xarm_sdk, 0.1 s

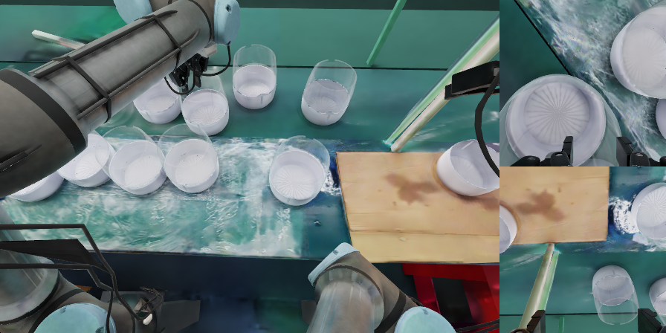R 372 -369 437, 49 -2 -87, 3 100 -1, 88. L 625 176 196, -13 10 -99, -78 61 16, 45. Camera 78 -7 748, 45 1 -89, 1 -100 -1
right.set_servo_cartesian([371.6, -369.1, 437.0, -179.5, 29.6, 178.6])
right.set_gripper_position(850)
left.set_servo_cartesian([624.6, 175.7, 196.2, 170.6, 0.0, -128.1])
left.set_gripper_position(433)

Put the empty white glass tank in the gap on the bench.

left.set_servo_cartesian([603.9, 197.4, 192.7, 169.9, -0.2, -128.1])
left.set_gripper_position(438)
